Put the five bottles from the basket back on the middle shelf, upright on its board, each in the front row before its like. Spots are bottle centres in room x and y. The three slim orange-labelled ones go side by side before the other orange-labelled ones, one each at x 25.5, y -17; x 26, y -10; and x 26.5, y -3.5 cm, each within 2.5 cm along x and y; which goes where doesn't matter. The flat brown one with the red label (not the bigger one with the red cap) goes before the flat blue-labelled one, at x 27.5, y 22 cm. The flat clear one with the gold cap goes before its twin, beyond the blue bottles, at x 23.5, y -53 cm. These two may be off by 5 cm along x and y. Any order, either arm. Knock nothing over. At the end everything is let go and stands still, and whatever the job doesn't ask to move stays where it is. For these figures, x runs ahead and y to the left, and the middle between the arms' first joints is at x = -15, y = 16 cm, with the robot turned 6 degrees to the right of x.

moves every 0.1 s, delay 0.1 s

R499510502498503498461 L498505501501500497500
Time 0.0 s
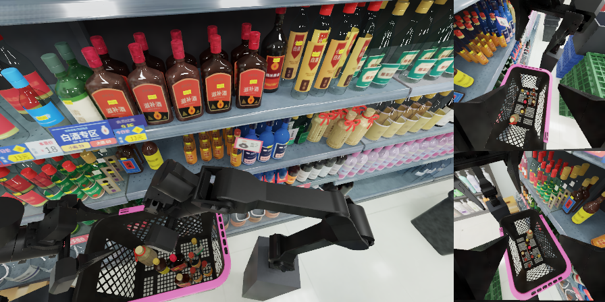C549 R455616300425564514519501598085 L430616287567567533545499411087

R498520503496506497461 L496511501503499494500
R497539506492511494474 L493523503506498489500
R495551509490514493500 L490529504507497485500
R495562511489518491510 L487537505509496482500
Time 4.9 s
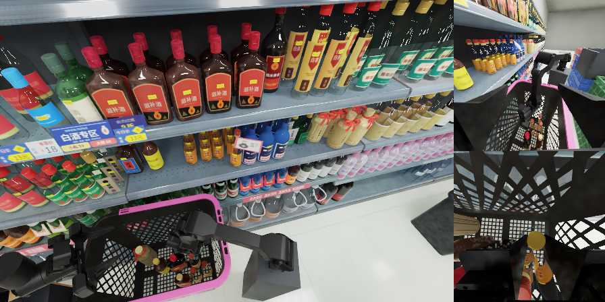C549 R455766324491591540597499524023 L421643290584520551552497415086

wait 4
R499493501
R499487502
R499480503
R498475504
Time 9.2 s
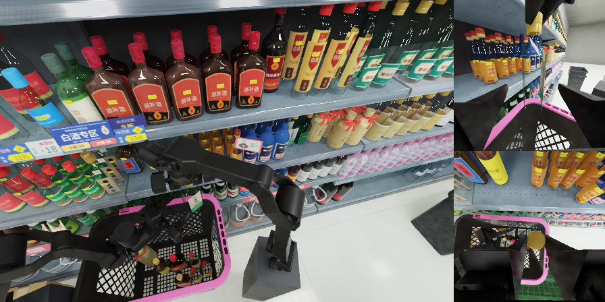C549 R466636336490591540597500524023 L459662329570502572572498430086

L519498519500500499500
L519498519
L518498519
L513499514
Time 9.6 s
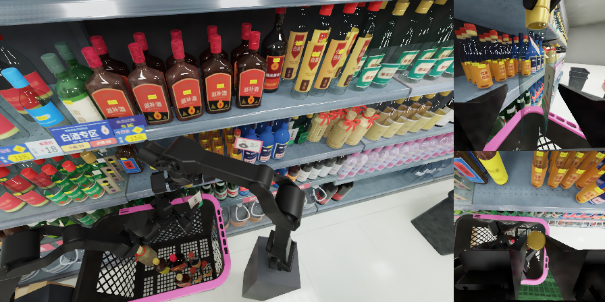C549 R466636336490591540597500524023 L467662336570502572572497430086

L509499509
L504500504
L502499501
hold
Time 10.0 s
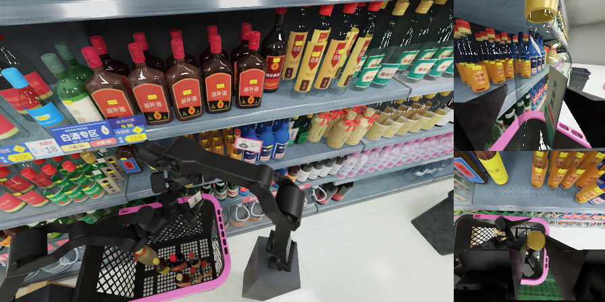C549 R466636336490591540597500524023 L470662340570502572572497430086

L500500500
hold
L499500501501500500460
L500500500501500500460
L500500500500500500460
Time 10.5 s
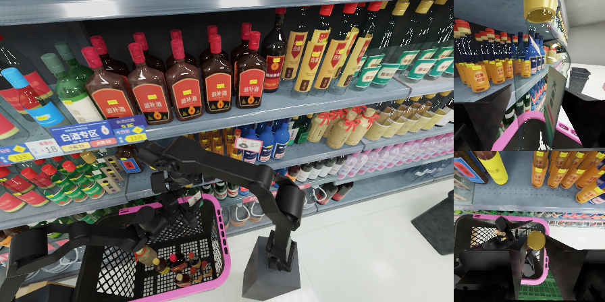C549 R466636336490591540597500524023 L470662340570501572572497430061

L500500500500501500460
L500500500500500500460
L500500500500500500460
L500500500500500500460
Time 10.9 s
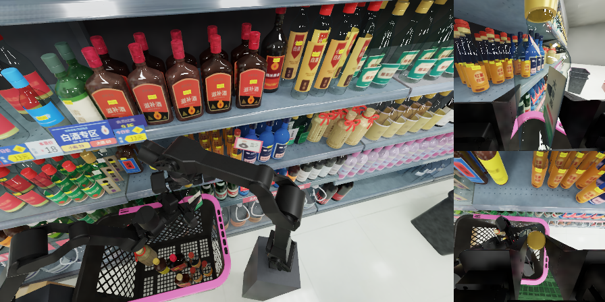C549 R466636336490591540597500524023 L470662340570501571571497430041

L500500500500500500460
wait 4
R500500499500500500524
R500500500500500500524
R500500500500500500522
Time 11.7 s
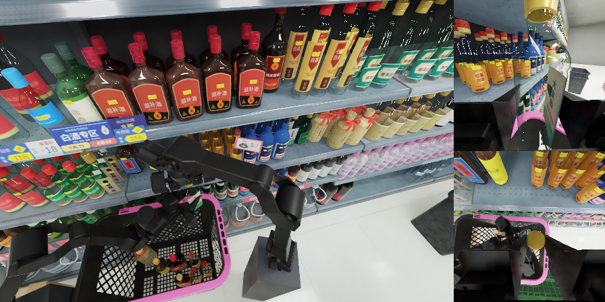C549 R466636336490591540597500524034 L470663340570502572572497430041

hold
R500502499 L501494500
L501495500
L500498500
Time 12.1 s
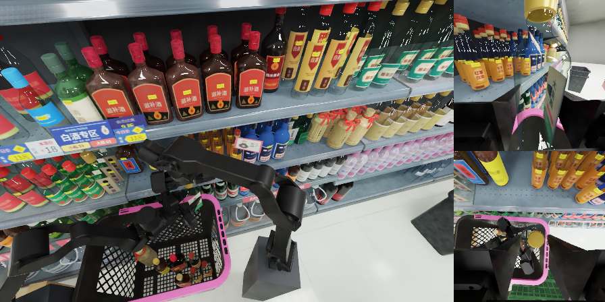C549 R466636336490591541597500524045 L470664340570503571572497430041

hold
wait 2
R500501501504496501500
R500502500507491502500
R499502501514483505500
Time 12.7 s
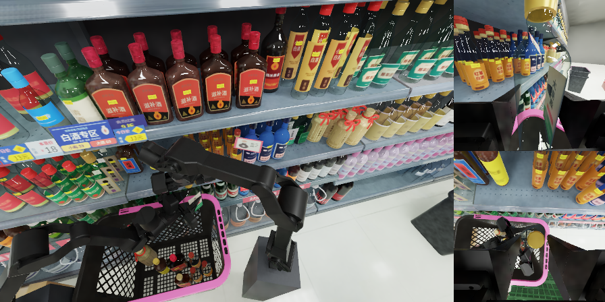C549 R466636336488590543596500527045 L470663339570503571572497430041

R499501501519477508500
R498501501525475513500
R498501500527475516500
R499501500527481519500
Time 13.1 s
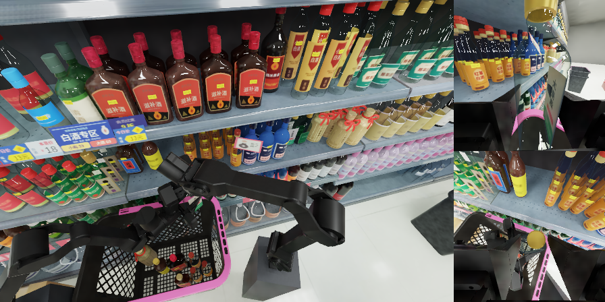C549 R465637336461572557583501556045 L470663339570503571572497430041

R499500500526488521500
R499500499523494521500
R500500500521497520500
R501500500519499519500
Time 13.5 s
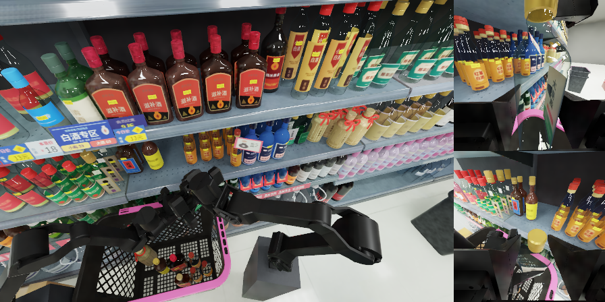C549 R465638336435536567572502570045 L470663339570503571572497430041

R501500500517500517500
R501501499513500513500
R500500499510500511500
R500500500506500507500
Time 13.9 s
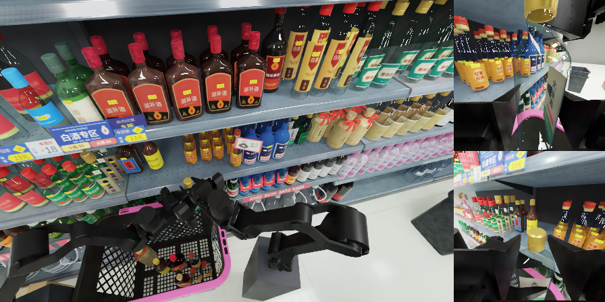C549 R465638336429506570571503571045 L470663339570503571572497430041

R501500500504500503500
R500500500502500502500
R500501500502500502500
hold
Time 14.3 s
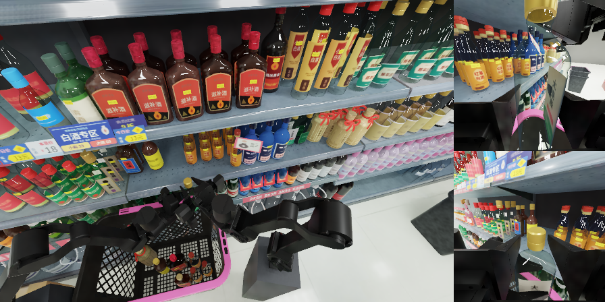C549 R465638336429498571571503571045 L470663339570503571572497430041

hold
hold
hold
hold
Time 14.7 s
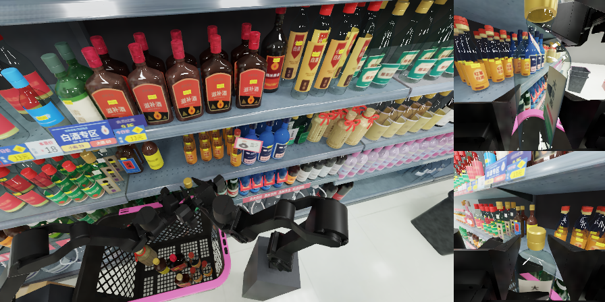C549 R465638336429497571571503571045 L470663339570503571572497430041

hold
R500499500500500500460
R500500500500500500460
R500500500500500500469
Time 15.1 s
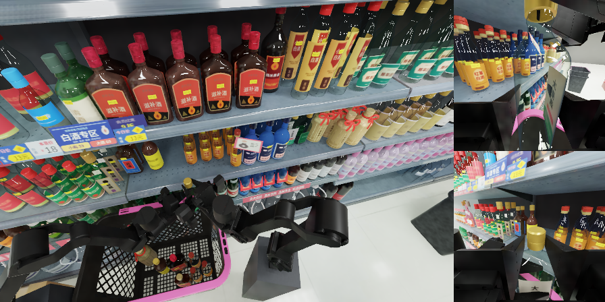C549 R465638336429497570570503571028 L470663339570503571571497430041

R500500500500500500477
R500500500500500500477
R500499500500500500477
hold
hold
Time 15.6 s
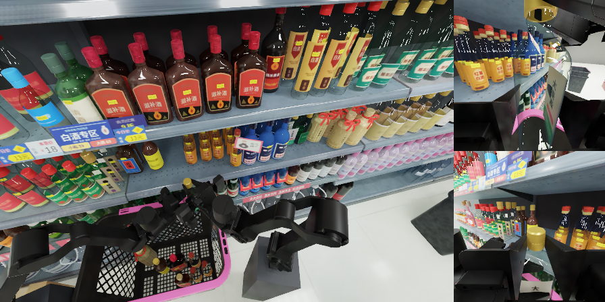C549 R465638335429497570570503571024 L470663339570503571571497430041

hold
hold
L500500500500500500532
L500501500500500500532
L500500500500500500531
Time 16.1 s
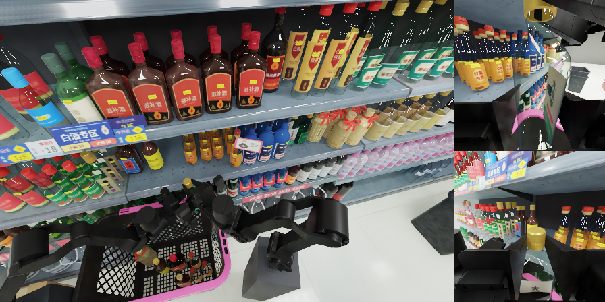C549 R465638336429498570570503571023 L470662339570502571571497430051

L499503500500500501511
L500505500
L500504500
hold
